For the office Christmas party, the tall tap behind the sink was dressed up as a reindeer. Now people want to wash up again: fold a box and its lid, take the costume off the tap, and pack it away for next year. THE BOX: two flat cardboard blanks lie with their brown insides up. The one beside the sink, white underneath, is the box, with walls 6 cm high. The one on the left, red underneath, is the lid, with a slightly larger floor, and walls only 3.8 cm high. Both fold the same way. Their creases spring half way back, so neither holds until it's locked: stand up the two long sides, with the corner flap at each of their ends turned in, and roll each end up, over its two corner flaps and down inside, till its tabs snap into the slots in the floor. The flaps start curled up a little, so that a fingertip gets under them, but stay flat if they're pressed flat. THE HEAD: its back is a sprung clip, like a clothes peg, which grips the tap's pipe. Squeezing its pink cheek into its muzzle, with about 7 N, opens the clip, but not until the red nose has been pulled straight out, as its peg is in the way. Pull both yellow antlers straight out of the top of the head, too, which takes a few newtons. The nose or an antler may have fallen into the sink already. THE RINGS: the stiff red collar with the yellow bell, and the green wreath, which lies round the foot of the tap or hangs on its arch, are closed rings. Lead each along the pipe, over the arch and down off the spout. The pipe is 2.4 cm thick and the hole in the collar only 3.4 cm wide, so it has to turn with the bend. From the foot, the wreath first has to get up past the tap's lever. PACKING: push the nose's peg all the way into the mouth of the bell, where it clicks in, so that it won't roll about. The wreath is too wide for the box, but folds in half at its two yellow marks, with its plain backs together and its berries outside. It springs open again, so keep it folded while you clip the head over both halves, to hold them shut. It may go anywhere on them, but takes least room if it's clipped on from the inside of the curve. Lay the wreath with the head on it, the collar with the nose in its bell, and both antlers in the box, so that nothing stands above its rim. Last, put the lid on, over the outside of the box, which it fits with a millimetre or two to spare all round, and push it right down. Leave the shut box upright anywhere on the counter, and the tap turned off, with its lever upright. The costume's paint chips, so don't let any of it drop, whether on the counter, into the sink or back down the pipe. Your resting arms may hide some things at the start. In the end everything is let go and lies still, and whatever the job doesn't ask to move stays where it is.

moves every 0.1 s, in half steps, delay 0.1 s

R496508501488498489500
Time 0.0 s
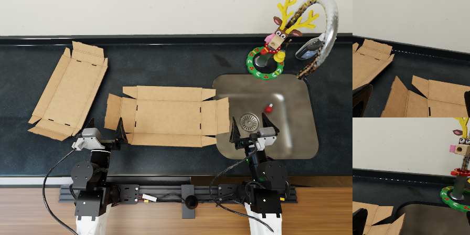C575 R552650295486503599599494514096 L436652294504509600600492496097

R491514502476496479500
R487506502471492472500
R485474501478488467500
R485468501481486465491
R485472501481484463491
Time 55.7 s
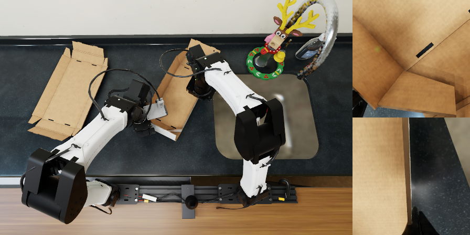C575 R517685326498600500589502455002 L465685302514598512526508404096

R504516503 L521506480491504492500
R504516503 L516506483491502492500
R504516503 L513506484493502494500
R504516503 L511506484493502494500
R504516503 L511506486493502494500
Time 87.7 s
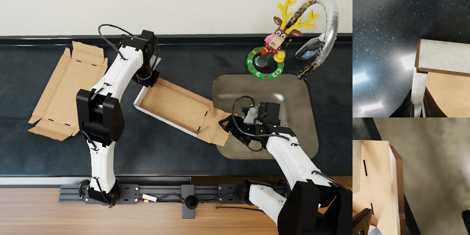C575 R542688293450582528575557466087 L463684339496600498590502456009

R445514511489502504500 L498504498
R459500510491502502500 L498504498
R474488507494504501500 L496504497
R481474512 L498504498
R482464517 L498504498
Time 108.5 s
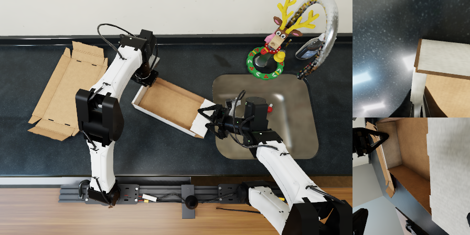C575 R518667297418548533538587469095 L461684340494600499589505455009

R575508503515500464500
R553502519523494466500
R536502536529492469500
R525514538523494470500
R522526533514496470500
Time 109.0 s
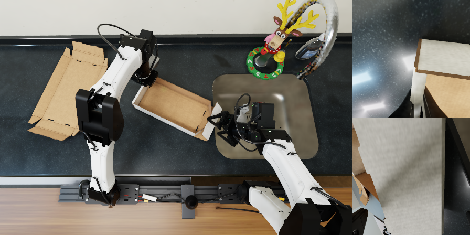C575 R528677292430566529555574461095 L461684340494600499589505455009

R516510534515496479500
R510492533517496487500
R482484547522496494500
R455486558521496498500
R461486549516498501500
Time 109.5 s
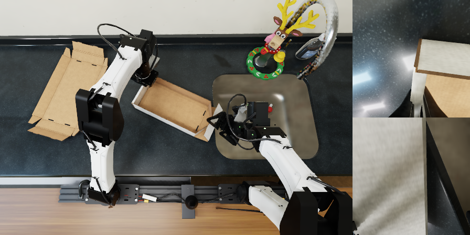C575 R529683294438573528564568464095 L461684340494600499589505455009

R469468541514504511500
R472446545520506521500
R464436544525502530500
R458432534523500537500
R461444521519498535500
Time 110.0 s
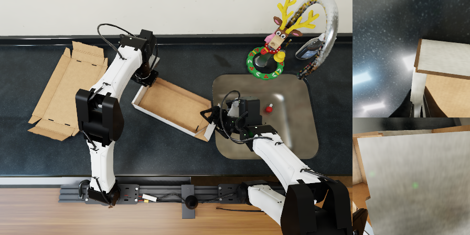C575 R523681301434567535559574469095 L461684340494600499589505455009

R465454513514496531500
R467458512511496527500
R467460512511494525500
R467462512513492525500
R469460510514490523500
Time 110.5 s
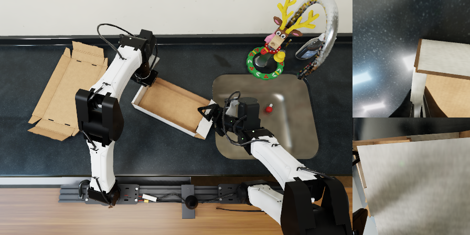C575 R519679304428556541549583472096 L461684340494600499589505455009

R472460507512490519500
R476460505511490517500 L504500499
R477460503511488515500 L504500499
R477460503512488513500 L506500499
R479460504512488513500 L506500499
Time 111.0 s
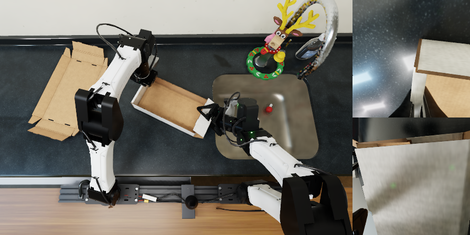C575 R518679304427554541546584471096 L461684340494600499589505455009

R479460504512488513500 L506500499
R478460506514488513500 L506500499
R478460506514488513500 L506500499
R479460504512488513500 L506500499
R479460504512488513500 L506500499
R478460506514488513500 L506500499
R478460506514488513500 L506500499
R479460504512488513500 L506500499
R500500500500500500500 L506500499
L506500499
L506500499
R498488508506500501500 L506500499
R498484510508500502500 L506500499
R498484510508498502500 L504500499
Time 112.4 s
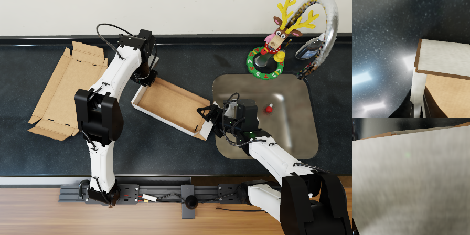C575 R518680303428556540547582468096 L460684340494600499589505455009

R498484510508498502500 L502500498
R498484510508498502500 L500500500
R498484510508498502500
R498484510508498502500
R498484510508498502500
R498484510507498504500
R498484510507500504500
R498484510507500504500
R498486508505498503500
R498486508506498501500
R498486508506498501500
R498486508505500503500
R498486508505500503500
R498486508505500503500
R498486508506498501500
R498486508506498501500
R499490506
R500496502502500500500
R500500500500500500500
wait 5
R502492500500496498500
R504484499501494494500
R505472505508490491500
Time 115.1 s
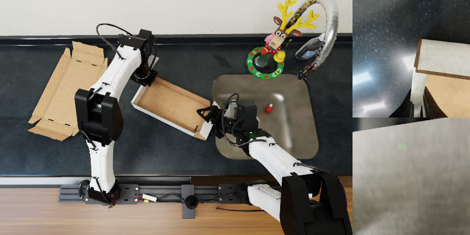C575 R518682301428559537548581465096 L460684340494600499589505455009

R506452520518488491500
R502444529520490492500
R496448528518492491500
R494452529515496489500
R494454527513498488500
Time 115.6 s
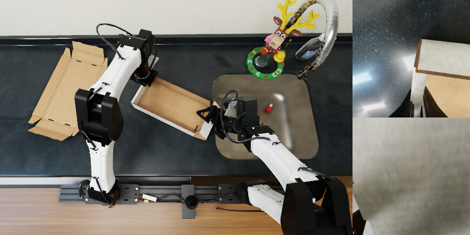C575 R519679300429564531554577465096 L460684340494600499589505455009

R488460528513498488500
R483462531513498488500
R481464533511500488500
R479464534510500490500
R483464535511500496500
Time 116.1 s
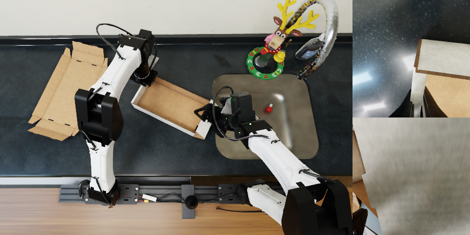C575 R517678300436571529562570465096 L460684340494600499589505455009

R483468535509500498492
R481474535507502497492
R481474533507502497500
R479476532507502497495
R479478532505502495500
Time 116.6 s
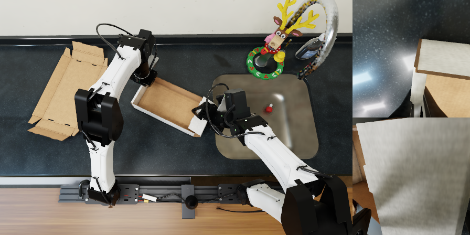C575 R515678302439574528566567465088 L460684340494600499589505455009

R481478531505500497500
R486478528506500499500
R489476524508502502500
R491476525508502502500
R491476523507502504500
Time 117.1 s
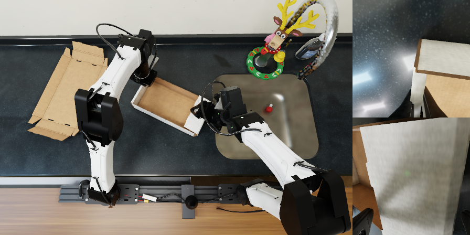C575 R514678303442577527568564464085 L460684340494600499589505455009

R491476523507500504500
R489476522507500504500
R491476523509500504500
R491476523507500504500
R489476522507500504500
R489476522509500504500
R489474522509500504500
R491476523507500504500
R491476523507500504500
R489476522507500504500
R489476522507500504500
R493472523514500513500
R496470522518500524500
R499470514520500533500
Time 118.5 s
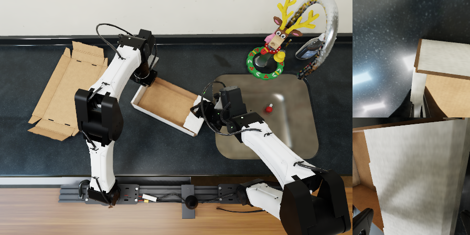C575 R513678304441575529567566466085 L460684340494600499589505455009

R502474500517498536500
R503480495511498527482 L504500499
R504488491507496518482 L504500499
R502488492505496513477 L504500499
R499490494505494513485 L504500499
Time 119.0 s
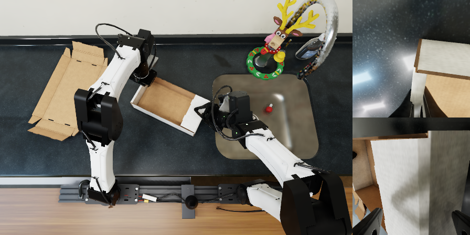C575 R515679305434566535558575469064 L460684341494600499589505456009

R496484497506494511493 L504500499
R492480498506494511500 L506500499
R490484500502494500500 L506500499
R487486502496494489500 L504500499
R491486506494496480500 L506500499
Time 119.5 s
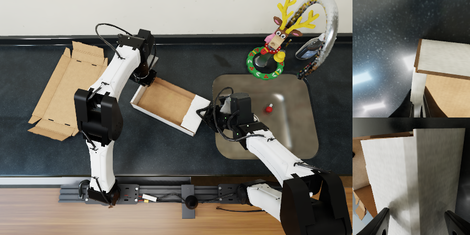C575 R516681302434568531558573465054 L460684341494600499589505455009

R489480522499496473500 L506500499
R492486527500498471500 L506500499
R492490529498498469500 L506500499
R494494527496498469500 L506500499
R497496526497498467500 L504500499
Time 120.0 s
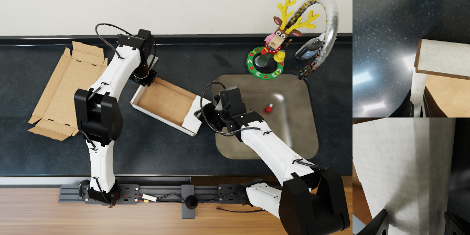C575 R515681302446581523570559460054 L460684341494600499589505455009

R499498526497500467500 L506500499
R501500527495500464500 L504500499
R501502525495500464500 L504500499
R501502525495502464500 L504500499
R503504523495502464493 L504500499
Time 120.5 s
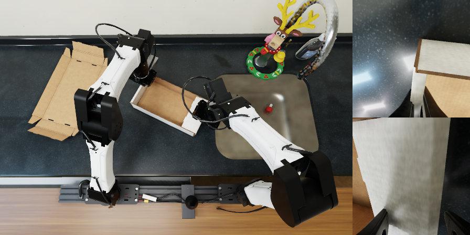C575 R514682302464593512583537458054 L460684341494600499589505455009

R508506522493504464493 L506500499
R508508522493504466491 L504500499
R508510522495504466494 L504500499
R510510520498504471482 L504500499
R512510519501504476484 L504500499
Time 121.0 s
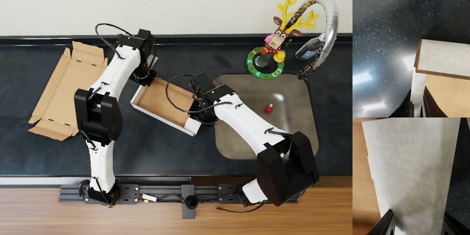C575 R515685302487599501589513457038 L460684341494600499589505455009

R510508518502504482492 L504500499
R509508516501504484500 L504500499
R511508515499504484500 L504500499
R509506516502504488500 L504500499
R507502516504504491500 L506500499
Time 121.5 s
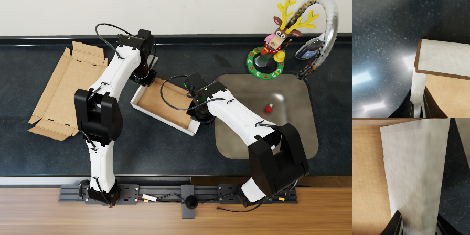C575 R517687302497600498590502457027 L460684341494600499589505455009

R507500514504504493500 L504500499
R507500514504504493500 L504500499
R507500514504504493500 L504500499
R507500514504504493500 L506500499
R507500514504504493500 L504500499
R507500514504504493500 L504500499
R507498514504504493500 L507500497
R506498511503504495500 L504500499
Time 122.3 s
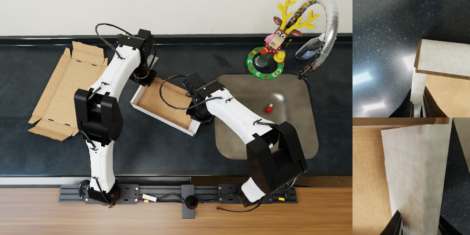C575 R517688302498600498590501456027 L460684341494600499589505455009

R504498509 L504500499
R503498507 L506500499
R503498507 L504500499
R503498507 L504500499
R503498507 L504500499
R503498507 L504500499
R503498507 L504500499
R503498507 L506500499
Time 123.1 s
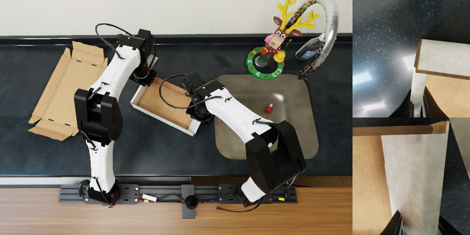C575 R517688303499600499589500455027 L460684341494600499589505455009

R503498505 L504500499
R501498504 L504500499
L504500499
L506500499
L504500499
L506500499
R504498501502500500486 L504500499
R506498499502500500486 L504500499
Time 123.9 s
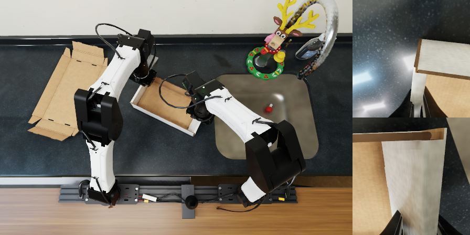C575 R518687303501600499589498455021 L460684341494600499589505455009

R505498497502500502480 L506500499
R505500497501500504485 L504500499
R498500498503500507493 L507500497
R496498497501498506493 L507500497
R496498497501498506493 L507500497
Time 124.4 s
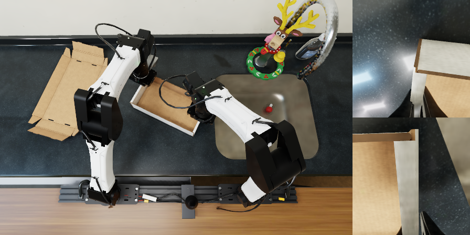C575 R519687303503600498589496455008 L460684341494600499589505456009

R496498497503498507493 L507500497
R496498497503498507493 L507500497
R496500497501498506493 L507500497
R496498497503498507493 L507500497
R496498497503498507493 L507500497
R496498497501500506493 L504500499
R496500497501498506493 L504500499
R496500497503498507493 L504500499
R496500497503498507493 L504500499
R496498497501498506493 L504500499
R496500497501498506493 L504500499
R496500497503498507493 L505500497
R496498497503498507493 L507500497500500500514
R496498497501498506493 L504500499
R497500495501500506493 L506498499
R497500495501500506493 L518482504502500490489
R499500494501500506493 L523470507507500487488
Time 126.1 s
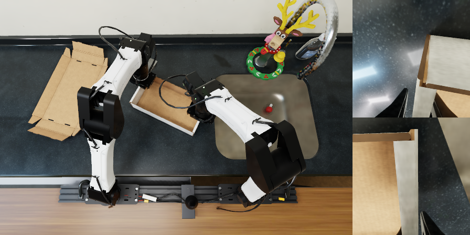C575 R519687303503600499589497455008 L457688340488599496589509456019

R500500492 L523470507507500485493
R502500490 L523468507507500485500
R502500490 L523468507507502487500
R502500490 L523468507507502485500
R502500490 L523468507507500485509
R502500490 L523468507507500487509
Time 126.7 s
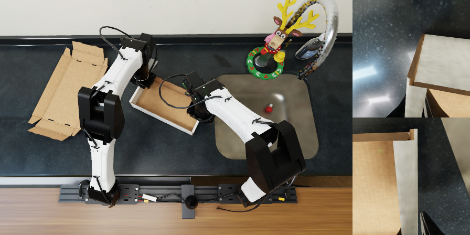C575 R518687304502600500590498455008 L457688339487599496589509455013

R502500490 L525466507507500485506
R502500490 L527466508506502483500
R502500492 L529466508506502483500
R502500492 L529466508506502481500
R501500494 L529436508506502481500
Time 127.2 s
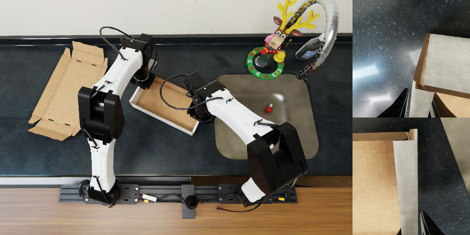C575 R518687303501600500589499455008 L457688339486599496589511456020

R501500494 L529406506506502481500
R501500496 L529380516510500480500
R501500496 L530368524517500479500
R501500496 L530398523517500479500
R513498507498486500493 L518404520521496478506
